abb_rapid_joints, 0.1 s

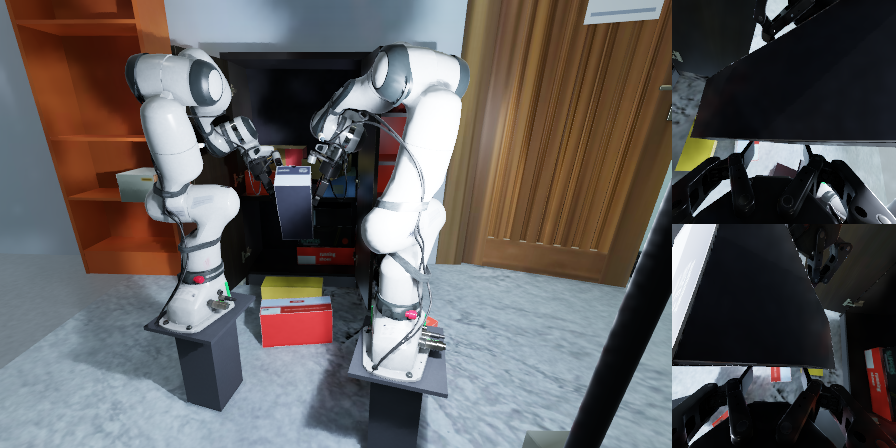R joints 58 -11 -22 -134 26 127 -87, 363 61 606, -15 41 -90, 95 31 -2, 74. L joints 21 -24 -14 -145 -35 96 85, 321 200 604, -27 -56 -78, -82 -29 49, 74. Camera -730 -333 921, 91 26 -33, 27 -96 1
T_ROB_R: MoveAbsJ [58.0,-11.3,-22.3,-133.8,25.5,127.4,-87.4], vmax, fine, tool0;
T_ROB_R: g_MoveTo 74.2;
T_ROB_L: MoveAbsJ [21.3,-23.8,-13.8,-145.4,-35.4,95.8,85.3], vmax, fine, tool0;
T_ROB_L: g_MoveTo 74.4;

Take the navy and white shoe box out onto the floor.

T_ROB_R: MoveAbsJ [59.6,-11.8,-21.6,-137.9,30.6,127.6,-88.4], vmax, fine, tool0;
T_ROB_R: g_MoveTo 74.1;
T_ROB_L: MoveAbsJ [18.6,-22.1,-14.2,-150.1,-43.1,96.0,86.7], vmax, fine, tool0;
T_ROB_L: g_MoveTo 74.2;
